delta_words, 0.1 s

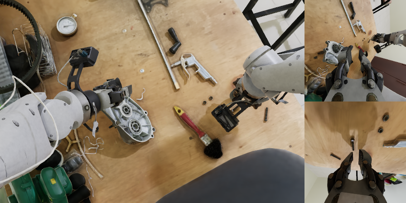R 256 989 271, -1 100 1, -63 -1 78, 16. L -67 837 253, 58 68 45, 79 -61 -10, 16. Camera 1017, 0 97 26, 100 0 0

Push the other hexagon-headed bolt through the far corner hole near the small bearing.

R down 3 near 4 ccw 1 close 1 L close 1
